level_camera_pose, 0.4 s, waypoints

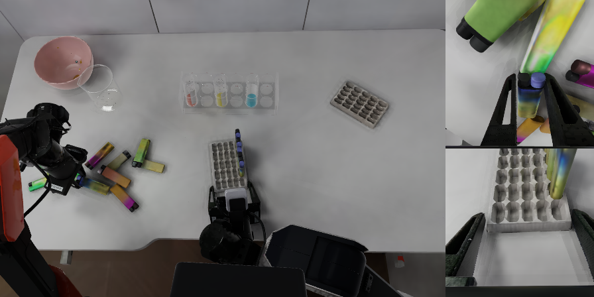R -18 854 270, -11 36 93, 99 1 12, 77. L -369 847 293, 3 100 -1, 33 0 94, 22. Camera 868, -4 92 40, 100 4 0
R496713317489536593599501512077 L408712323503600499533500594022

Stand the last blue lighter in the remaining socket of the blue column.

R496714317489537592599500512066 L408704323503600499533500594000
